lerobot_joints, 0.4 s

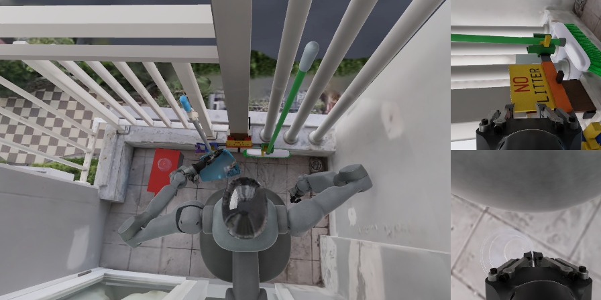R joints 10 35 -115 97 6 -8 -28, 127 -310 55, -30 12 -95, 85 48 -21, 2. L joints 94 -30 -23 -113 56 -19 -20, 379 140 393, 63 -76 -12, -7 10 -99, 34. Camera -11 6 1834, 26 7 -96, 4 -100 -7
{"right_j1.pos": 10.2, "right_j2.pos": 35.2, "right_j3.pos": -114.6, "right_j4.pos": 96.8, "right_j5.pos": 6.3, "right_j6.pos": -8.3, "right_j7.pos": -27.8, "right_grip.pos": 2, "left_j1.pos": 93.9, "left_j2.pos": -30.0, "left_j3.pos": -22.5, "left_j4.pos": -112.9, "left_j5.pos": 56.4, "left_j6.pos": -19.2, "left_j7.pos": -20.2, "left_grip.pos": 36}

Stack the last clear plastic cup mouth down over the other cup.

{"right_j1.pos": 16.4, "right_j2.pos": 30.8, "right_j3.pos": -116.4, "right_j4.pos": 103.6, "right_j5.pos": 4.0, "right_j6.pos": -10.2, "right_j7.pos": -31.5, "right_grip.pos": 0, "left_j1.pos": 110.7, "left_j2.pos": -33.1, "left_j3.pos": -26.4, "left_j4.pos": -123.6, "left_j5.pos": 60.9, "left_j6.pos": -3.1, "left_j7.pos": -18.7, "left_grip.pos": 88}
